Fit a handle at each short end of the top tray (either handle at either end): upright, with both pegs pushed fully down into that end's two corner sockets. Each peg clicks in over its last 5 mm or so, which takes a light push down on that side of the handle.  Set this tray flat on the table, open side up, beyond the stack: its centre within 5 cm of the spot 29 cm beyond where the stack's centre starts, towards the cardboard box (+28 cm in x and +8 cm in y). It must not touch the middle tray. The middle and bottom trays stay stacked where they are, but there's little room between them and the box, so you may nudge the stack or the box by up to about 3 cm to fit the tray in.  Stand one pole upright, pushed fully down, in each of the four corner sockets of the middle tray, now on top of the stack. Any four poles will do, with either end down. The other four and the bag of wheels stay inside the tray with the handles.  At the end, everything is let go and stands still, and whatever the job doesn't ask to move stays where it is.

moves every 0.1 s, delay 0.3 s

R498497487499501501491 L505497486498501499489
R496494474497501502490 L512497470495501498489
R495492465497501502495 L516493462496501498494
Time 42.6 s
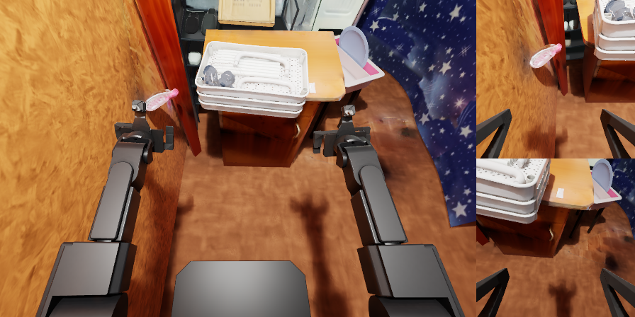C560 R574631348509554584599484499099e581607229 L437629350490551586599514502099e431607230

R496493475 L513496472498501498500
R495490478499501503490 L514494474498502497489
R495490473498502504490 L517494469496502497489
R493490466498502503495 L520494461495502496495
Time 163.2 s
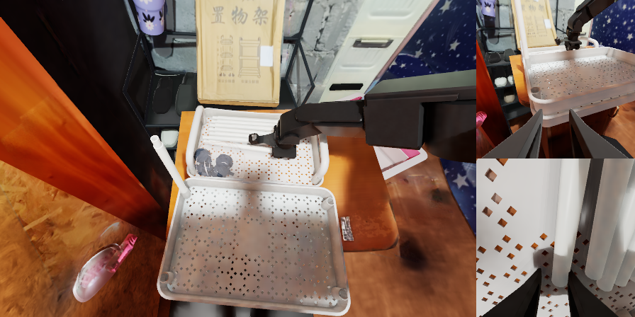C560 R532653344501599516507484599027e579551307 L460628232540510591592501460029e418558150

R506498503
R506498503
R507498503
R507498503
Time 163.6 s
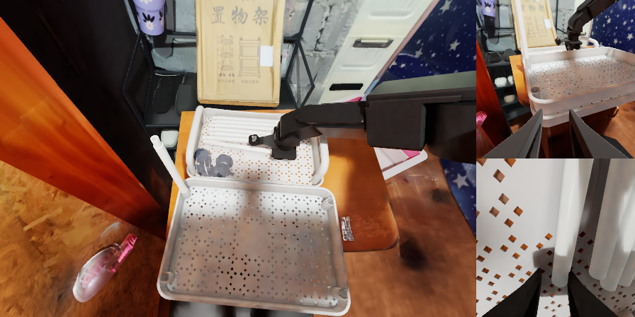C560 R532653343501599515507485599027e579551307 L460628232540510591592501460029e418558150

R507498503
R506498503
R505498503
R504498502
R503498500
R503498500
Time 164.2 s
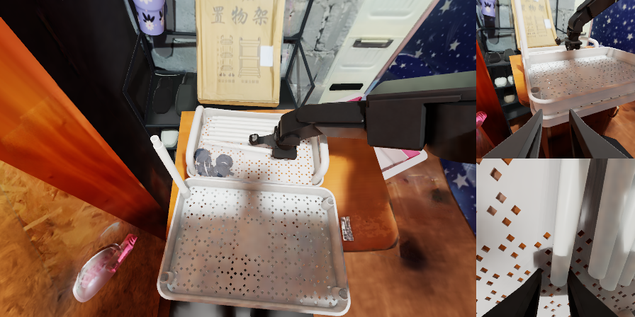C560 R533653343501599515507485599027e579551307 L460628232540510591592501460029e418558150

hold
hold
R498499499
hold
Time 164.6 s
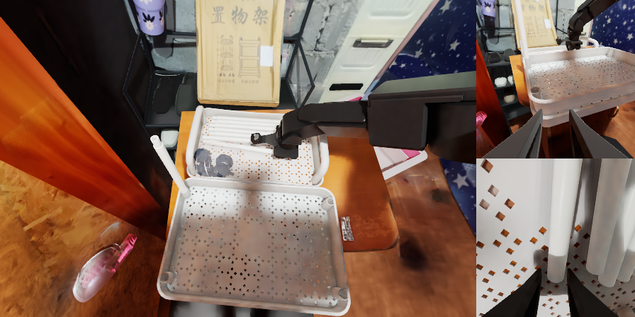C560 R534653344501599515509485598027e580552307 L460628232540510591592501460029e418558150

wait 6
R490499501500504500500
R481499501500509500500
R473500503500506501500
R462499504
R459499504
R463499504
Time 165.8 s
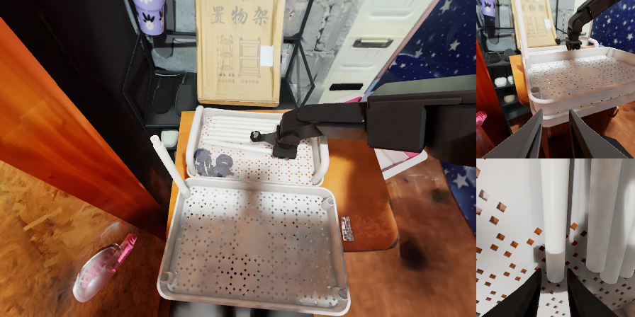C560 R533653344504599514517485597027e579553307 L460628232540510591592501460029e418558150

R477499504
R482499505
R484499505
R480499504
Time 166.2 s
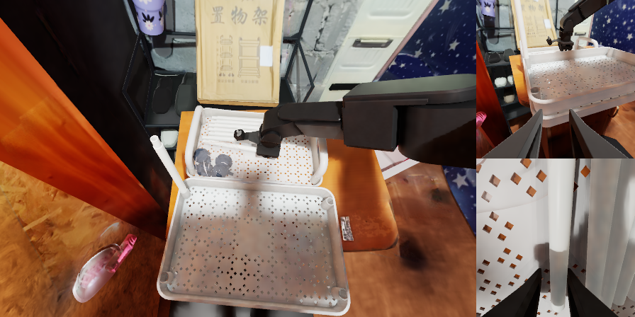C560 R521653345502599514517486598027e570554308 L460628232540510591592501460029e418558150

R480499502
R485499501
R488500502
R488500502
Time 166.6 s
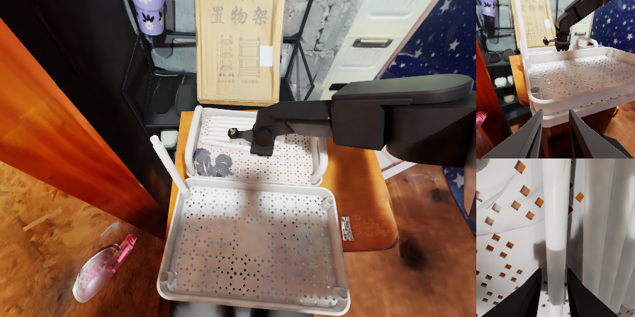C560 R516653346503599514517486597027e566555309 L460628232540510591592501460029e418558150

R486500502
R484501501
R484501500
R486501499
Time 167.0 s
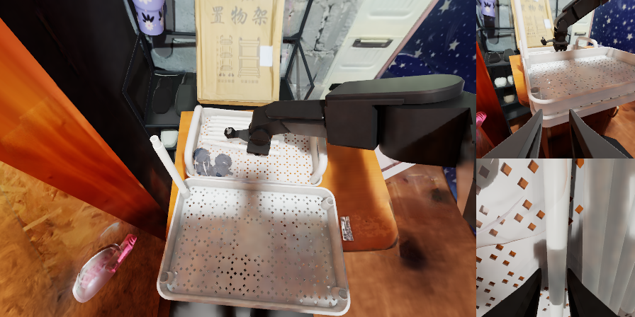C560 R515653347503599514517486597027e564555309 L460628232540510591592501460029e418558150

R488501497
R490501497500498500473
R490502497500498500473
R492501498500499500485
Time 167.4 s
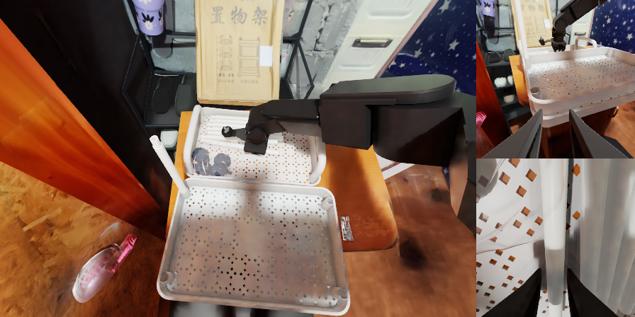C560 R513653348503599514518485597027e561556309 L460628232540510591592501460029e418558150

R493500499500499500485
R494500498500499500485
R494500498
R495500498
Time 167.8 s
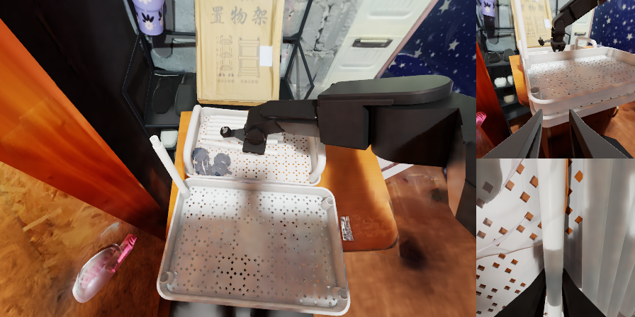C560 R512654348503599514518485597016e561556309 L460628232540510591592501460029e418558150

R495500498
R497500498
R499500498
R499500498
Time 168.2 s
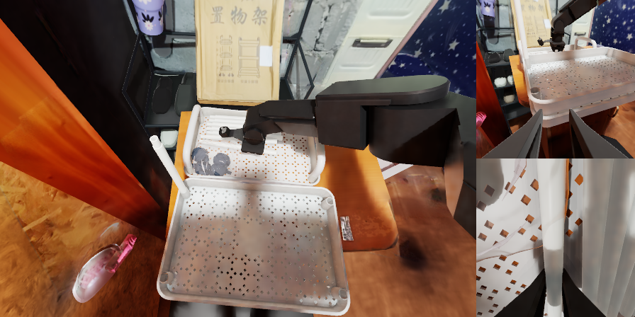C560 R511654348503599514517485597016e560556309 L460628232540510591592501460029e418558150

hold
R503493498
R505485498
R516470498499499502490
R531458503499499504490
R533445508499498509490
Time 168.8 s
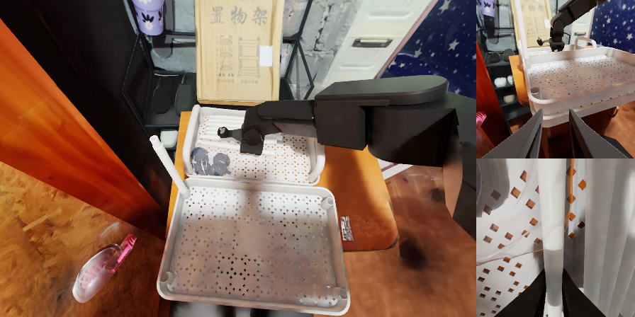C560 R508653345502599513515487598016e562554309 L460628232540510591592501460029e418558150

R518439503498496515490
R499445490497493518490
R495454484497493517490
R498462481496493516490
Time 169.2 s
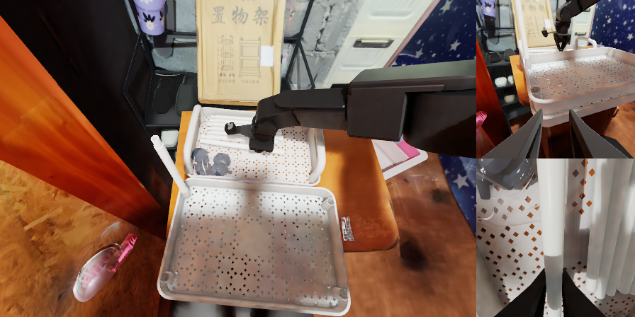C560 R514639341490599507511494599016e575548309 L460628232540510591592501460029e418558150

R501464482496494516490
R501465484497495516490
R500465484497495516490
R499467483497494516490
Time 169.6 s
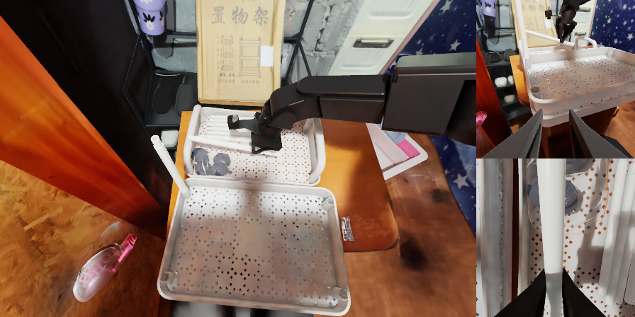C560 R508627329465594495497504600016e587544307 L460628232540510591592501460029e418558150

R499469482497494516490
R500470482496495516490
R501472480496494515490
R501474480496494515490
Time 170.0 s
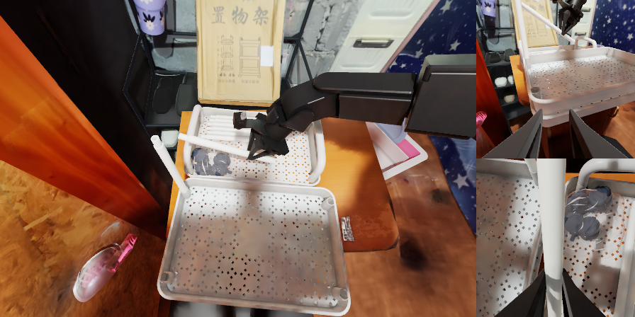C560 R504616319445582483484510598016e594543304 L460628232540510591592501460029e418558150

R499473480496495515490
R497476480497495514490
R496477478497495514490
R499483488498497509490
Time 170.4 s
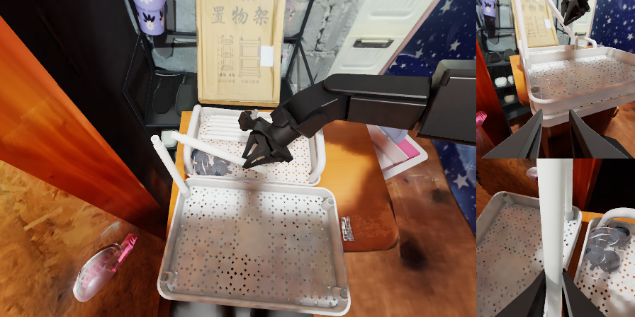C560 R499607307430564469470513594016e598545301 L460628232540510591592501460029e418558150

R497486488499497508490
R492485485499497510490
R489485479498496510490
R486487478498496509490
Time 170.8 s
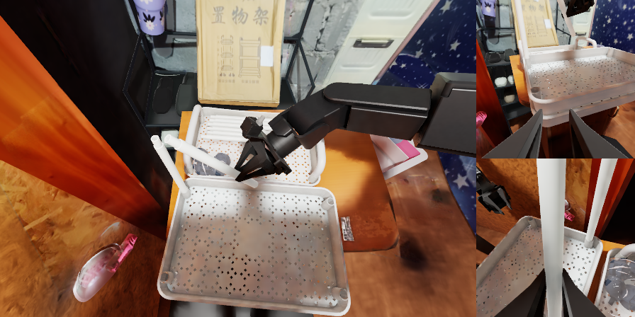C560 R496602298424552460461513591016e599548299 L460628232540510591592501460029e418558150

R479488478499496510490
R476488475499495510490
R486491485500497506490
R486491488501498506490
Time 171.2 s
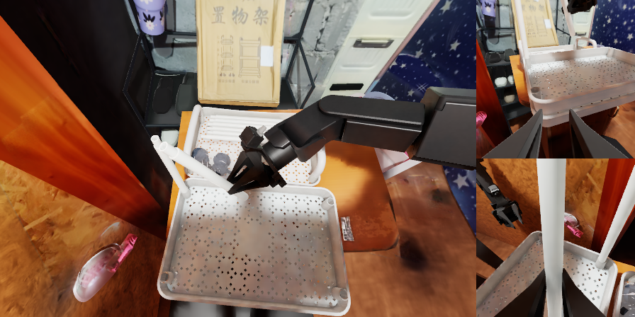C560 R490598287420538453453512588016e597554298 L460628232540510591592501460029e418558150

R482492487500498507490
R475492476498496508490
R483493485500497506490
R486493487500498506490
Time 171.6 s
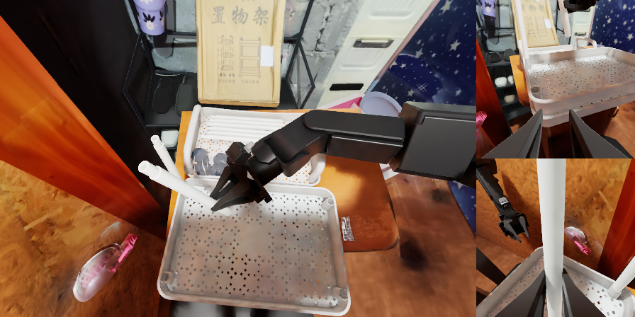C560 R482597279420529448448510585016e592560297 L460628232540510591592501460029e418558150

R483495487500499506490
R476494477498497508490
R484493486500497506490
R485495489500498505490e486505501
